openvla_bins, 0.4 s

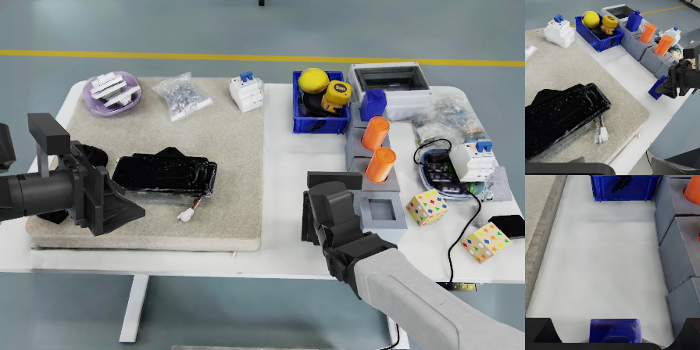R 123 107 709, 2 -25 97, 100 2 -1, 41. L -224 47 551, 71 -14 69, 68 41 -61, 74. Camera 687, 0 -57 -82

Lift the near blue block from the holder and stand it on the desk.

128 130 129 127 129 128 179 128 128 129 129 128 128 255
